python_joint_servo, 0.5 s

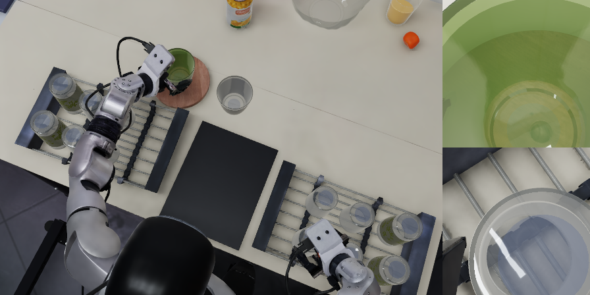R joints 22 -70 -22 -36 34 39 49, 198 -204 70, 35 51 -79, 83 -55 1, 68. L joints -55 42 -24 48 -34 25 -31, 457 213 55, 76 -36 -55, -43 -90 0, 74. Camera 41 -69 1020, 27 11 -95, 38 -93 0
right.servo_j([0.383, -1.219, -0.377, -0.620, 0.595, 0.685, 0.854])
right.gripper.move(0.068)
left.servo_j([-0.958, 0.738, -0.415, 0.842, -0.592, 0.432, -0.545])
left.gripper.move(0.074)

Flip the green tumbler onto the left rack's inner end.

right.servo_j([0.363, -1.251, -0.640, -0.609, 0.792, 0.816, 1.007])
right.gripper.move(0.070)
left.servo_j([-0.964, 0.829, -0.371, 0.640, -0.662, 0.616, -0.548])
left.gripper.move(0.034)
